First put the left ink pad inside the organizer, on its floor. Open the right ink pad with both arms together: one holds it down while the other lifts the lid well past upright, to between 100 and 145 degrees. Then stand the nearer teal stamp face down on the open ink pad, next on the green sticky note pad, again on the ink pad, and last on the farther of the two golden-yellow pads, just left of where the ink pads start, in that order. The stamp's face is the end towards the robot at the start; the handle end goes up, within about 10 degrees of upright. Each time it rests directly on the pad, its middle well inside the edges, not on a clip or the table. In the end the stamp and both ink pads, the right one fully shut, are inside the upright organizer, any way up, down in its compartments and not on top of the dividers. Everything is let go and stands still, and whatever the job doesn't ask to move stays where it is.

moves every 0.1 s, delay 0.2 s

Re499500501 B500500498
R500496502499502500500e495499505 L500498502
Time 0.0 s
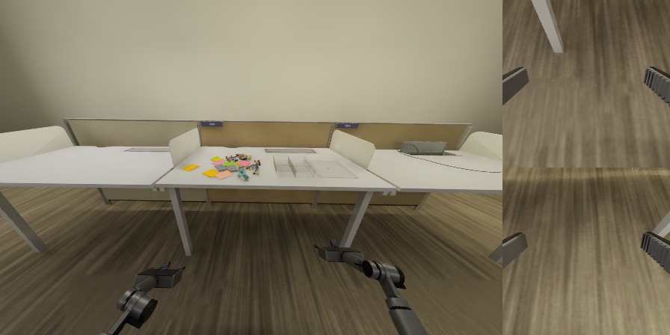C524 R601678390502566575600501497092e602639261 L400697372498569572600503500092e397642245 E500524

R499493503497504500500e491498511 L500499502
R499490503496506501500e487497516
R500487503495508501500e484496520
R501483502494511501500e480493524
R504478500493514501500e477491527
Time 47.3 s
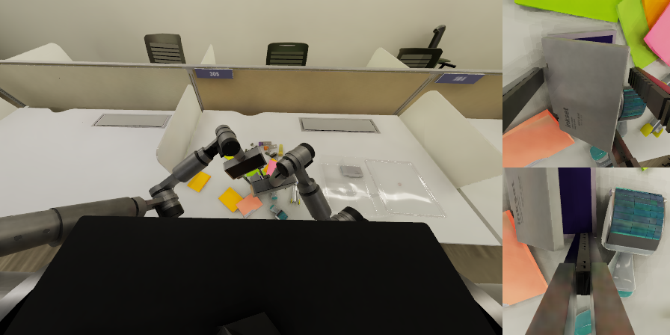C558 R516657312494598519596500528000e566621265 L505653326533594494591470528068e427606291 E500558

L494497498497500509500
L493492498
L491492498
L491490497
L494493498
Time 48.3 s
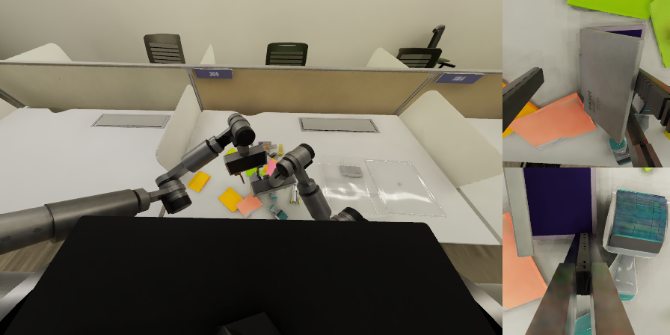C558 R516657312494598519596500528000e566622264 L498649324514598489595490529068e435598294 E500558

L493496498
L492498498
L489497496
L493498498
L493499498
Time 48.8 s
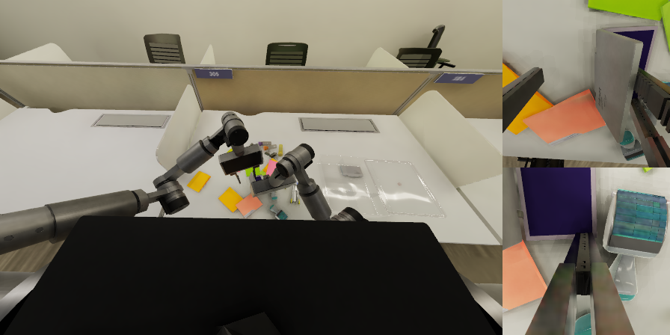C558 R515657312494598519596500528000e566622264 L493647323514598490595490529068e432600294 E500558

L489499496
L488501496
L488503496
R501494498 L495496498
R501489498 L502489501
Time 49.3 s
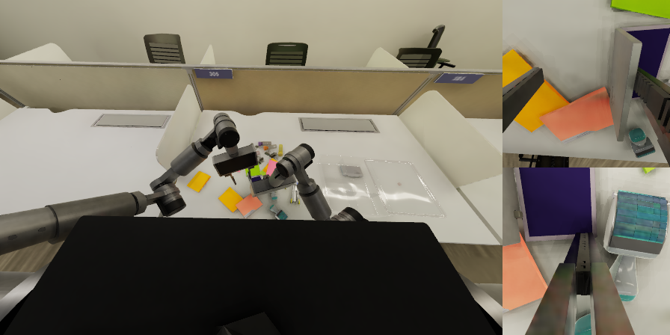C558 R515657312494598519596501529000e566621264 L488647321514598490595489528068e429602293 E500558

R501486499 L504487502
R500489499 L503489502
R500489498500500500540 L502490501
R501487497500500500540 L502491500
R501486496500500500540 L502491501
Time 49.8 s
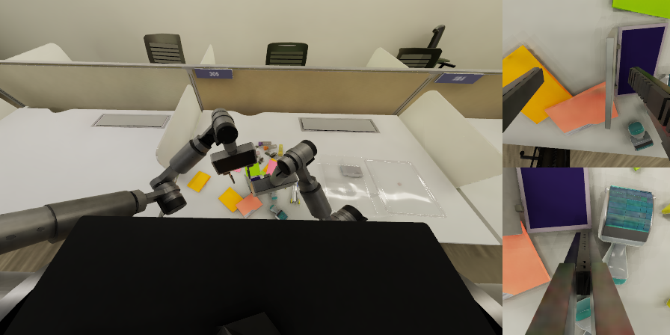C558 R517653311495598518596500528004e564620266 L488642321514598489595490529068e429601294 E500558

R501487496500500500540 L502490501
R501487496500500500527 L503490501
R501488497500500500514 L502492501
R500493499 L501495500
hold
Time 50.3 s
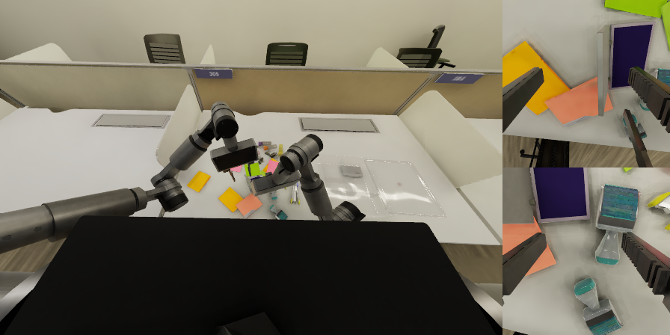C558 R517646309495598518596499528062e563618268 L489638321514598489595490529068e431599296 E500558

hold
hold
L495499507502501500500e495499503
L479498526507504501500e482496509
L459494547513507503500e465491516
L442486562518509505500e452485520
